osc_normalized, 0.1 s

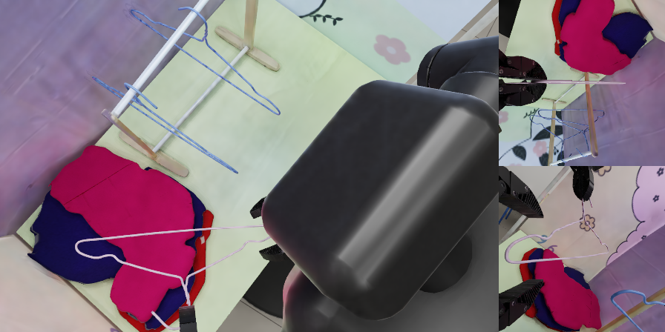R 123 70 230, 53 83 -19, 59 -52 -61, 102. L 138 245 356, 61 -53 -59, 26 -56 78, 4. Camera 127 76 1012, 11 -16 -98, -82 -58 0

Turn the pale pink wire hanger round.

[-0.004, -0.001, -0.005, -0.006, 0.001, 0.003, -0.13, 0.000, 0.000, 0.000, 0.000, 0.000, 0.000, 1.00]
